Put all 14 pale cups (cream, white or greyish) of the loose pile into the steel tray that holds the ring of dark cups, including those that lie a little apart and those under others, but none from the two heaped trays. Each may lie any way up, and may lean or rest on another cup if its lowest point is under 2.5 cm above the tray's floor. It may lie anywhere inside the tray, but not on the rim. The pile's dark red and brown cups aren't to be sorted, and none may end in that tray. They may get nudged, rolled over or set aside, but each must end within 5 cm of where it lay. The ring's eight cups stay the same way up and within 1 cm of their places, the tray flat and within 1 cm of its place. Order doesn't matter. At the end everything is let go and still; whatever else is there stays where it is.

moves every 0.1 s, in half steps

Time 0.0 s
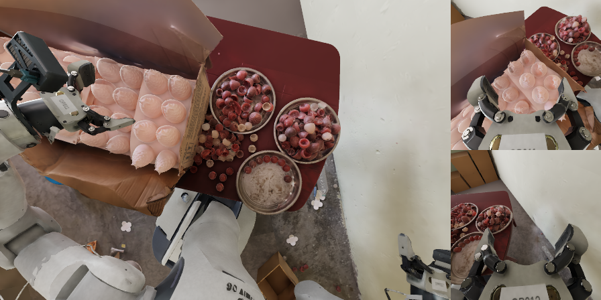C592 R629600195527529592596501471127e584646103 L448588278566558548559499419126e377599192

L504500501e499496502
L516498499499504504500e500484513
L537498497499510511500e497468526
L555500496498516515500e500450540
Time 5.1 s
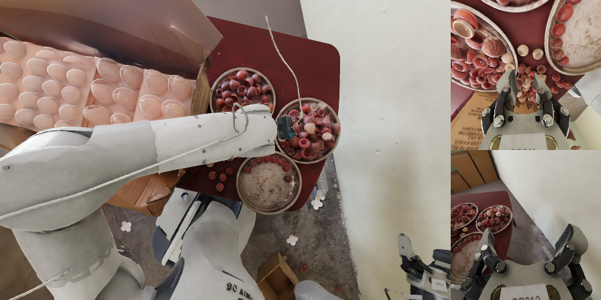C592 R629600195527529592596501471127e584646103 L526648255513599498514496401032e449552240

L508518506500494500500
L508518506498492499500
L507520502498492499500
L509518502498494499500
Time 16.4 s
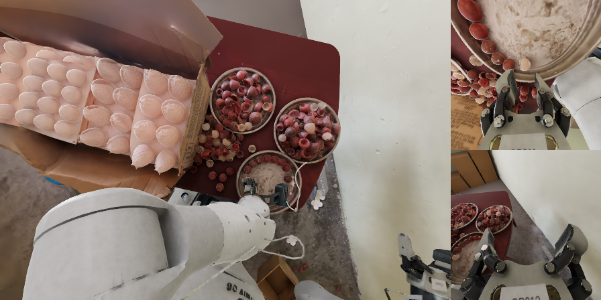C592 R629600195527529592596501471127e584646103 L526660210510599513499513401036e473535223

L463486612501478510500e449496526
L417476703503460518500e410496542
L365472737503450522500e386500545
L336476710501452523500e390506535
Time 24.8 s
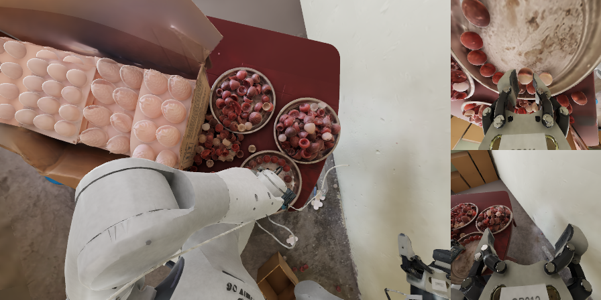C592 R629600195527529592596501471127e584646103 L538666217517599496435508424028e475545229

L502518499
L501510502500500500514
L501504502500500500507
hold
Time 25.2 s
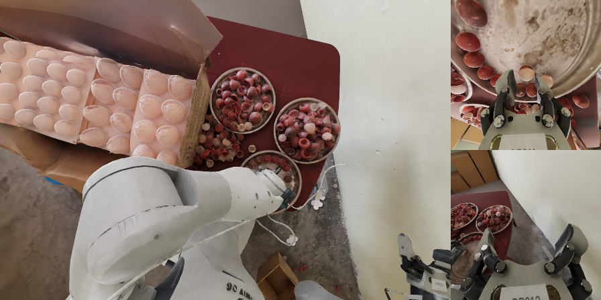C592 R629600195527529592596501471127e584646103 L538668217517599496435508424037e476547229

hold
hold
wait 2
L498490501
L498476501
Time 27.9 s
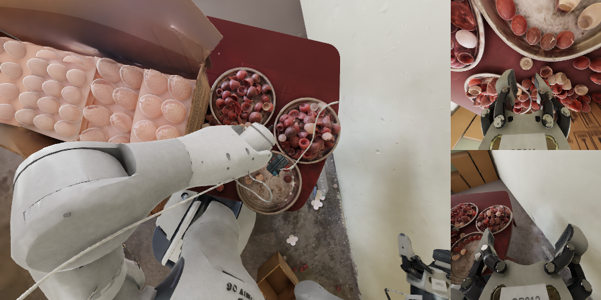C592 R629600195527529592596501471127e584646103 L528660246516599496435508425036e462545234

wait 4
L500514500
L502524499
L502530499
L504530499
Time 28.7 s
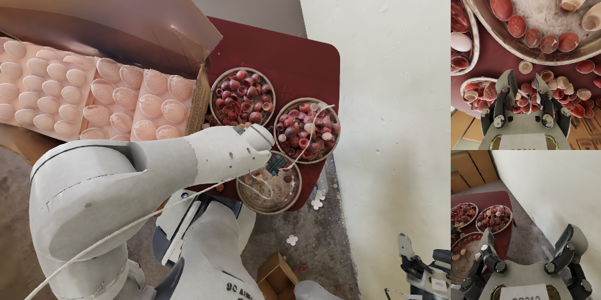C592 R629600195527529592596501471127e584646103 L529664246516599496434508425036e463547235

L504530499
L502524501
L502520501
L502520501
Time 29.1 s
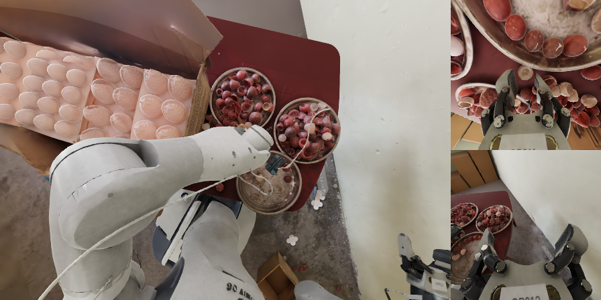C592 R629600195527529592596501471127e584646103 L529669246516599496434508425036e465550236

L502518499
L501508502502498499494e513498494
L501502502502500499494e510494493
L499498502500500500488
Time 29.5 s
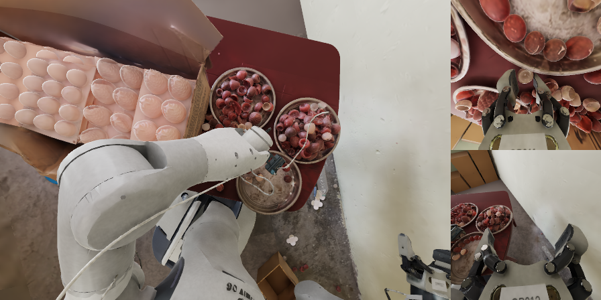C592 R629600195527529592596501471127e584646103 L530671245517599496435508425031e467551235

L501500502500500500488
L501500502500500500488
L501500502500500500494
L500500500500500500494
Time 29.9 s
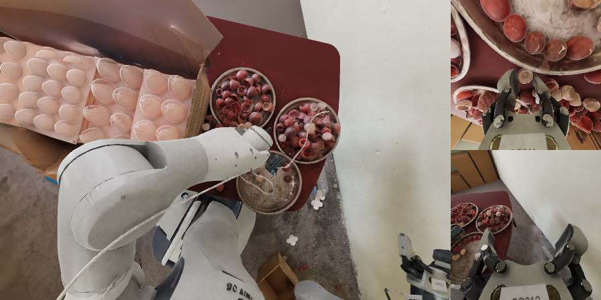C592 R629600195527529592596501471127e584646103 L530671246517599496435508425029e467550235

L498488501500500500494
L496476501500500500504
L496468501
L498468501
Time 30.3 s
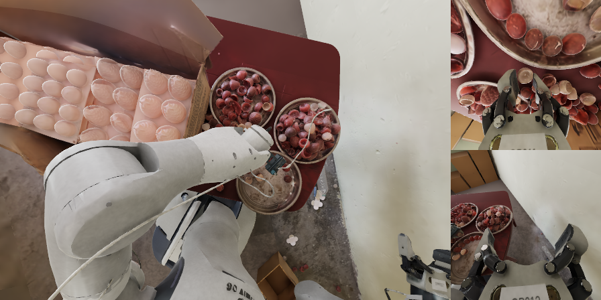C592 R629600195527529592596501471127e584646103 L529667246516599496435508425029e466548235

L498468501
L500468500
L500478500
L502490499
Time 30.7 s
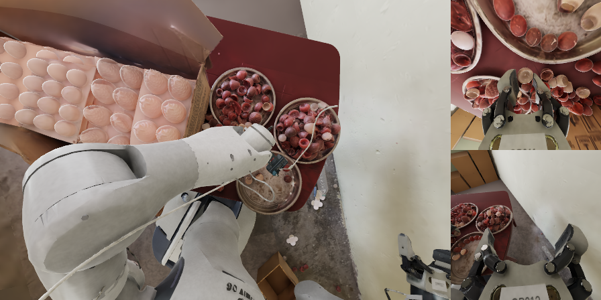C592 R629600195527529592596501471127e584646103 L528662246516599496435508425029e464545234

hold
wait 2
L507496489502510499500
L515492481504518499500
L522490475504522499500
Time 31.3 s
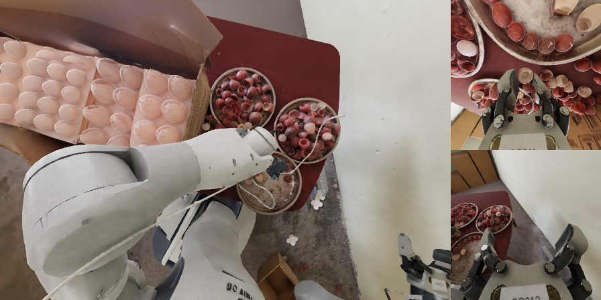C592 R629600195527529592596501471127e584646103 L530661244516599497429510430029e465544233

L514494485502514499500
L512494486502514499500
L515492481504520499500
L520490475504524499500
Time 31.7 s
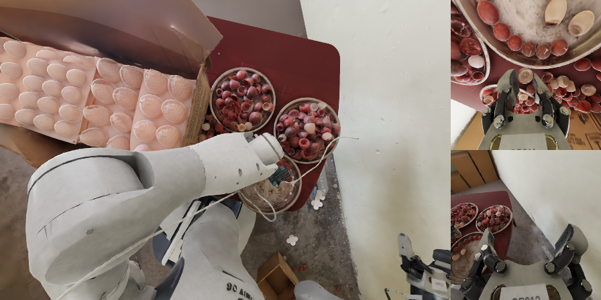C592 R629600195527529592596501471127e584646103 L532660241517599497422511438029e466543232

L512494484502514499500
L512496484502514499500
L515494481504520499500
L519492473504522499500
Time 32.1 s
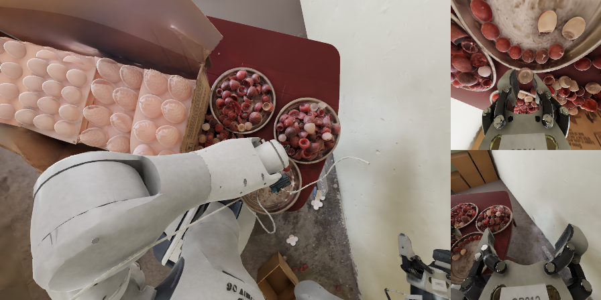C592 R629600195527529592596501471127e584646103 L536659237517599497414513450029e468543231

L512494484502514499500
L512496484502514499500
L515494481504518499500
L521492473504522499500
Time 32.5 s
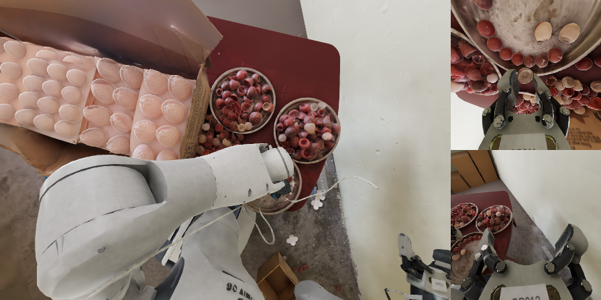C592 R629600195527529592596501471127e584646103 L538658234517599497409514461029e470542230

L514496483502514499500
L512498484502514499500
L515496481504520499500
L519496473504524499500
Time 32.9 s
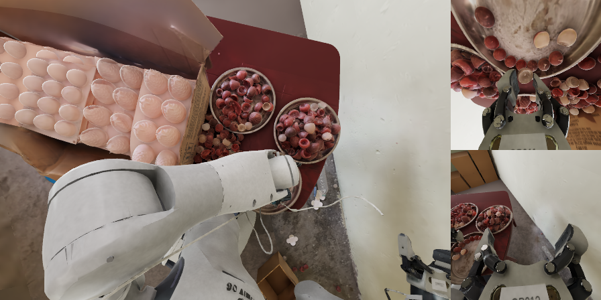C592 R629600195527529592596501471127e584646103 L541657230517599497405515473029e472542229

L512498484502514499500
L512502484502514499500
L515506481502520499500
L519508473502522499500
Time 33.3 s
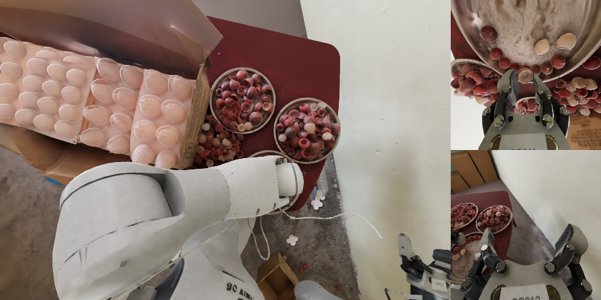C592 R629600195527529592596501471127e584646103 L543657227517599497403516484029e474543228

L515516481504522499500e524506489
L512524484504524499500e524510491
L507528489504522501500
L507528494502512499500
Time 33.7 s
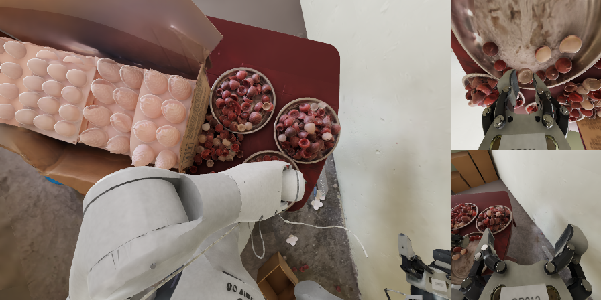C592 R629600195527529592596501471127e584646103 L546661224517599497401517501029e478544226

L505530496
L501532498
L499520498
L500518500
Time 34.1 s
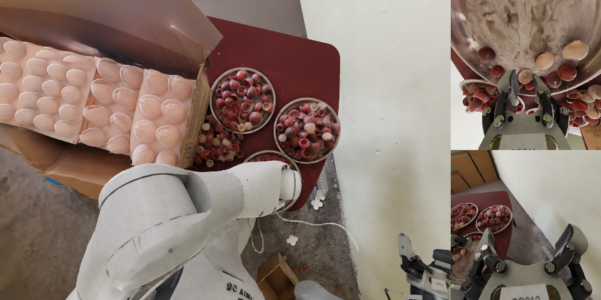C592 R629600195527529592596501471127e584646103 L546666223517598496402517502029e480548227

L502522501
L500518500
L500508500500500500514
L501502502500500500507e507496494
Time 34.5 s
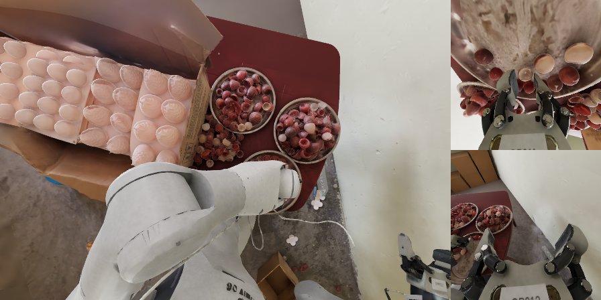C592 R629600195527529592596501471127e584646103 L546669223517598496401517502032e481550227

Le507496494
hold
hold
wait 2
L500488500
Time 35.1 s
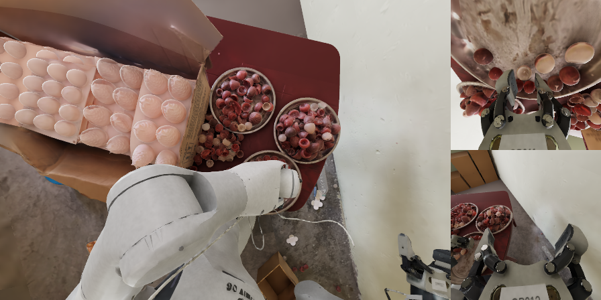C592 R629600195527529592596501471127e584646103 L546668223517598496401517502036e482549226

L498476501
L498468501
L498468499
L498468499
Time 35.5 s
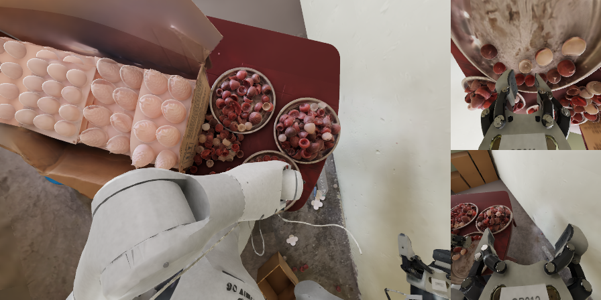C592 R629600195527529592596501471127e584646103 L546664224517598496402517502036e480545226

L498470499
L498472499
L498484499
L498494499
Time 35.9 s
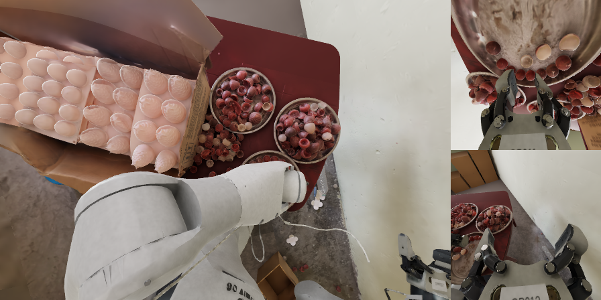C592 R629600195527529592596501471127e584646103 L546659224517598496402517502036e478542225

L497498497
hold
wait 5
L475500528506500500500e485492505
L411494594518498505500e444472515
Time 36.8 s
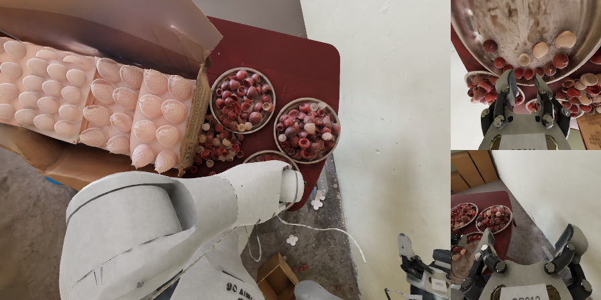C592 R629600195527529592596501471127e584646103 L542658228517599499401517503036e474540226

L337490645526496509500e396454523
L297488639523494508500e366452520
L308494583512496507500e369462510
L368500534e409478502
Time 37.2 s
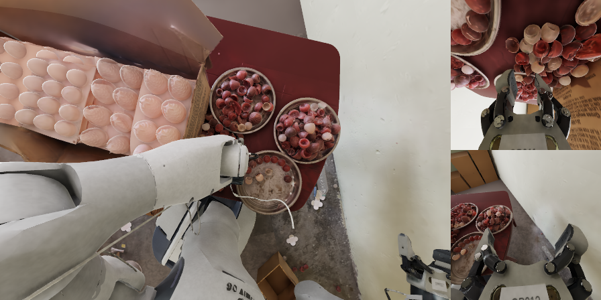C592 R629600195527529592596501471127e584646103 L507656250512598513401512504036e453533229

L444502507e460492500
L488500502
hold
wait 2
L501508502502500499495
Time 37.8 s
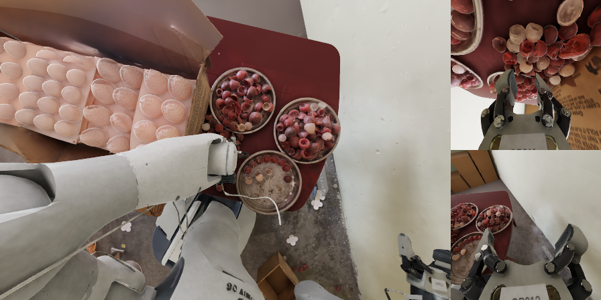C592 R629600195527529592596501471127e584646103 L503656251512599513401511503036e449532229

L501516504502500499495
L500520500
L501518502
L501514504
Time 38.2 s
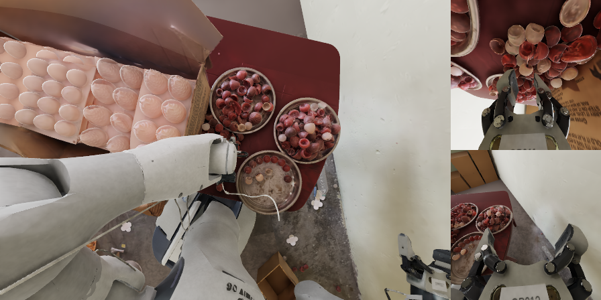C592 R629600195527529592596501471127e584646103 L503659251512598513401512503032e450534230

L501514502
L501512502
L501512502
L503512503
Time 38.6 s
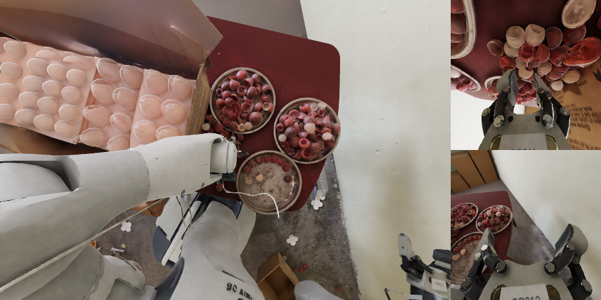C592 R629600195527529592596501471127e584646103 L503662251512598513401512503032e451535231

L503512503
L502510501
L502510501
L502510501
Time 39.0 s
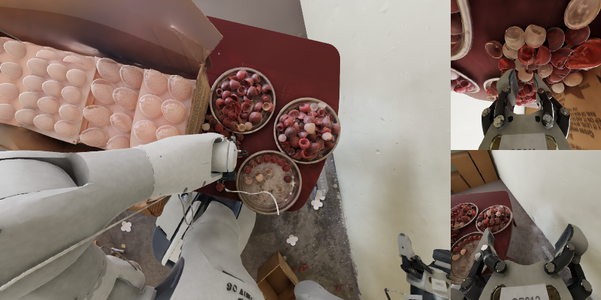C592 R629600195527529592596501471127e584646103 L503664251512598513401511503032e452537232

L503510503
L503512503
L502512501
L500510500
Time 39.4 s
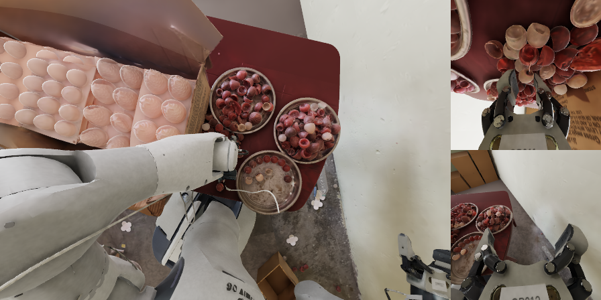C592 R629600195527529592596501471127e584646103 L504665252513598514401512503032e453538233

L496508499
L495508497
L494508495
L494508495
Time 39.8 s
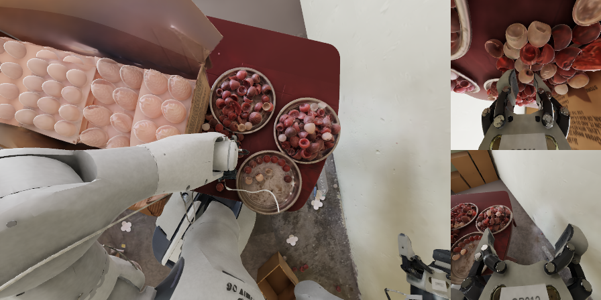C592 R629600195527529592596501471127e584646103 L505665253513598514401513503032e453538233

L494508495
L494508495
L494508495
L494508495
L494506495
L494506495
L495506497
L495504497
L495504497
L495504497
L495504497
L495504497
L495504497
L495504497
L495504497
L495504497
L495504497498500501494
L495504497498500501494
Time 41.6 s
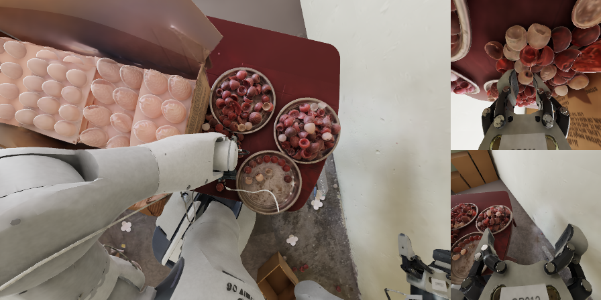C592 R629600195527529592596501471127e584646103 L504665252513598513401512503030e453538233

L496504499500500500488
L496504499501500502494
L494504500499500502488
L494502500499500502494
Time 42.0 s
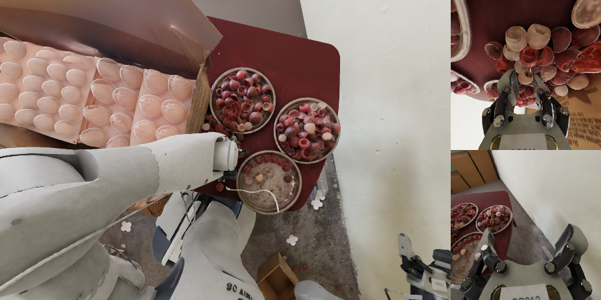C592 R629600195527529592596501471127e584646103 L504665252513598513401512503029e453538233

L494502500500500500494
L495492497500498500494
L495480497501498502504
L499468498
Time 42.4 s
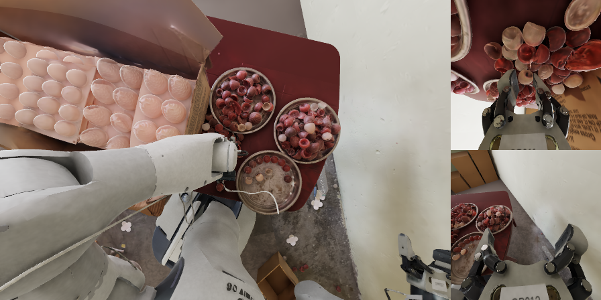C592 R629600195527529592596501471127e584646103 L503663251511598513401511503029e452537232

L504466499
L506466498
L506466498
L504476499
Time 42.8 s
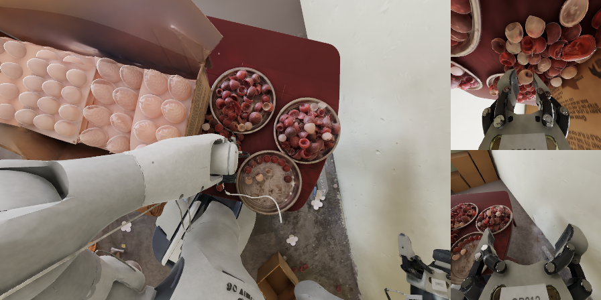C592 R629600195527529592596501471127e584646103 L503658251511598513401511503029e450533230

L504490501
L502496501
L502496501
L502496501
L502496501
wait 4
L510498493498494499500
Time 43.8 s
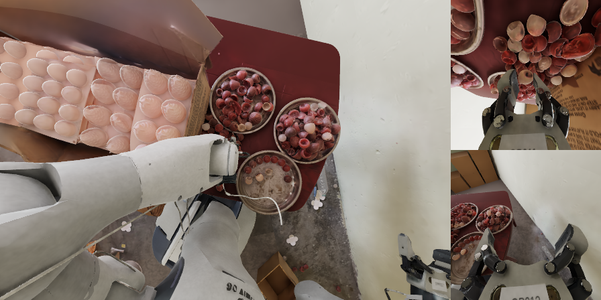C592 R629600195527529592596501471127e584646103 L504657250512598513401512502029e450532229

L519494486496488499500
L524494484498488499500
L523494487498490499500
L523496485498488499500
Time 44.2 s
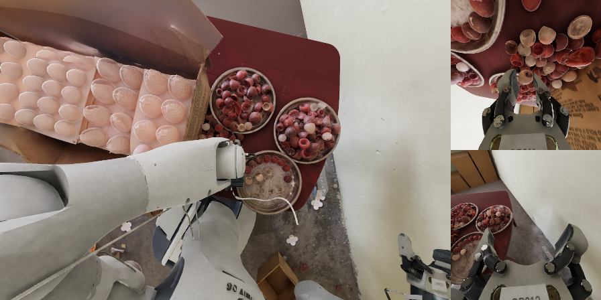C592 R629600195527529592596501471127e584646103 L508655247512599512401513492029e452532229

L525496486498486499500
L526498484498488499500
L523498487498490501500
L521498485498488501500
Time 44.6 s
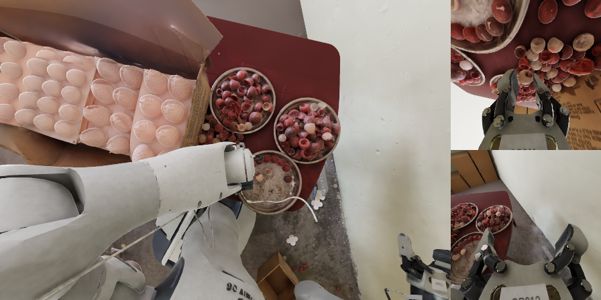C592 R629600195527529592596501471127e584646103 L512655244511599511402513482029e455533228

L524498484498488499500
L526500482498488499500
L523500485498488499500
L523500485498488499500
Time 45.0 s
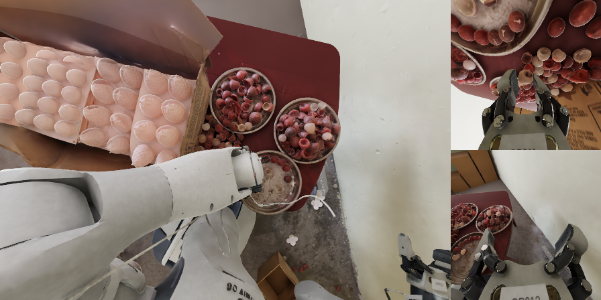C592 R629600195527529592596501471127e584646103 L516654240510599509405513472029e459533228

L525500486498488499500
L526500484498488499500
L525500486498488499500
L525500486498488499500
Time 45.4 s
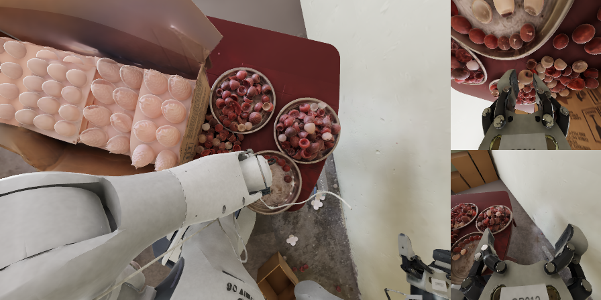C592 R629600195527529592596501471127e584646103 L521654237510599508408512463029e462533226

L524500484498486499500
L526500484498486499500
L523502487498490499500
L525502486498490499500
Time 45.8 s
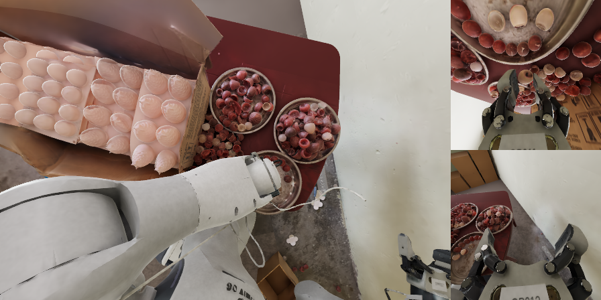C592 R629600195527529592596501471127e584646103 L525654233510599506412512454029e466533225

L524502484498486499500
L526502484497486497500
L523502485498488499500
L523502485498488499500
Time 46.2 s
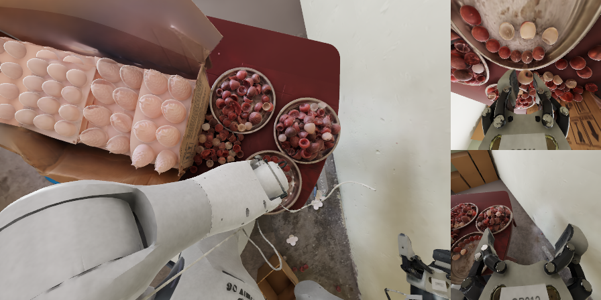C592 R629600195527529592596501471127e584646103 L529654230510599505417511446029e469534224

L526502484499488498500
L526502484498486499500
L523502485498488499500
L523502487498488499500
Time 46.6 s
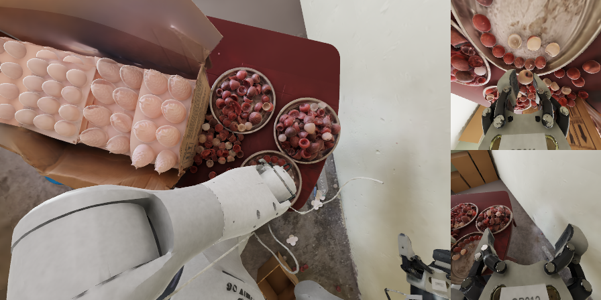C592 R629600195527529592596501471127e584646103 L534654226511599504423511437029e473535223

L524502482498488499500
L526502484498488499500
L523504485498488499500
L524504484498488499500
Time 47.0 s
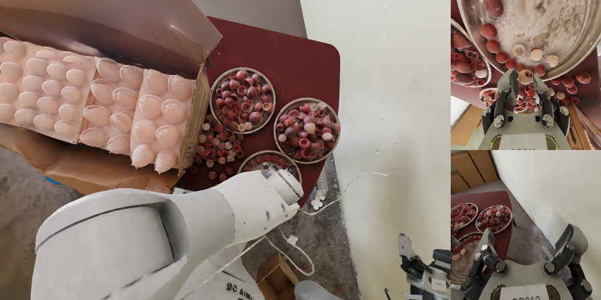C592 R629600195527529592596501471127e584646103 L539655223511599502430509430029e476536222

L524504482498486499500
L526504484498486499500
L523504485498488499500
L524504484498488499500
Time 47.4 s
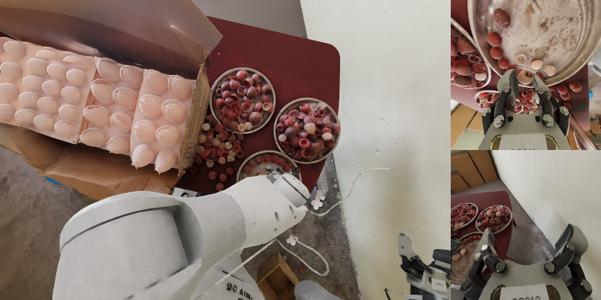C592 R629600195527529592596501471127e584646103 L543655220512599501436508424029e479537221

L524504484498486499500
L526504482498486499500
L523504485498488499500
L523504485498488499500
